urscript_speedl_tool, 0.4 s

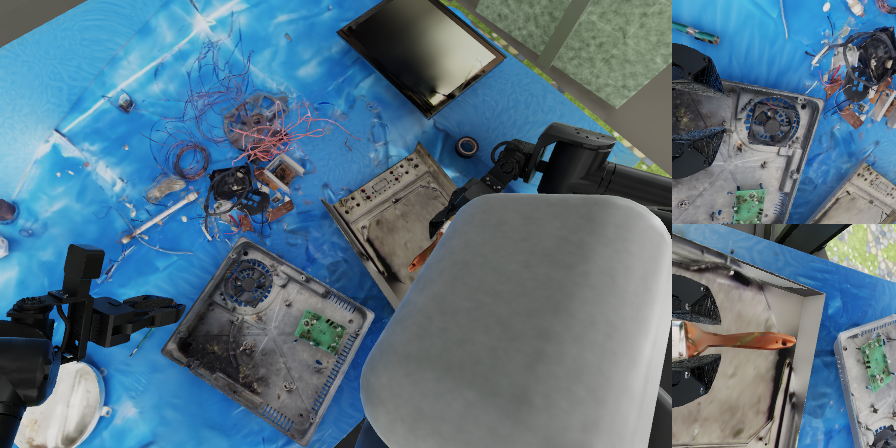R 234 830 237, -35 87 -35, -70 0 71, 29. L -318 763 86, 43 86 28, 88 -33 -34, 31. Camera 931, 0 95 32, 100 0 0

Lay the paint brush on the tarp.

speedl(in_tool([-0.058, 0.034, -0.018, -0.10, -0.04, 0.17]), a=5) # right
rq_move(255) # right
speedl(in_tool([0.000, 0.000, 0.000, 0.00, 0.00, 0.00]), a=5) # left
rq_move(171) # left
